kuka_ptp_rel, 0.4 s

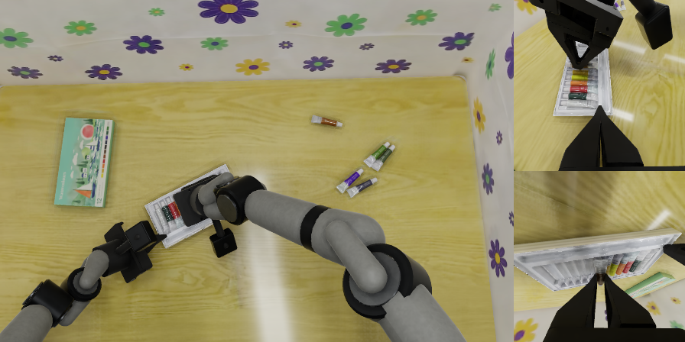R joints -67 -20 -109 -45 -46 -21 -20, 418 202 28, 22 32 -92, -44 88 19, 11. L joints -22 81 -62 -97 34 -23 -29, 338 268 25, 37 -68 -63, -88 -47 -2, 0. Camera 231 77 1081, 22 0 -97, -1 -100 0

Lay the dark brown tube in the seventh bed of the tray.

R: PTP_REL {A1 -0.05, A2 0.18, A3 0.00, A4 -0.04, A5 -0.38, A6 -0.12, A7 0.76}
R: GRIP(24.4)
